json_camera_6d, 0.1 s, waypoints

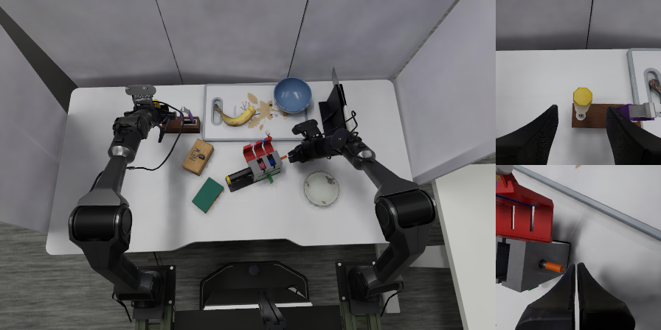R 144 -34 983, -52 11 85, 77 -36 52, 0. L -277 -168 937, 0 -36 93, 100 0 0, 47. Camera 998, 0 -30 -95
{"right": {"position": [0.144, -0.034, 0.983], "rotation": [-0.361, -0.927, -0.101, 0.774, -0.358, 0.522], "gripper": 0.000}, "left": {"position": [-0.277, -0.168, 0.937], "rotation": [0.001, -0.934, -0.357, 1.000, 0.002, -0.003], "gripper": 0.047}}

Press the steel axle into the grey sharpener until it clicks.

{"right": {"position": [0.144, -0.034, 0.983], "rotation": [-0.365, -0.925, -0.103, 0.772, -0.363, 0.522], "gripper": 0.000}, "left": {"position": [-0.229, -0.140, 0.905], "rotation": [0.187, -0.929, -0.319, 0.979, 0.202, -0.015], "gripper": 0.052}}
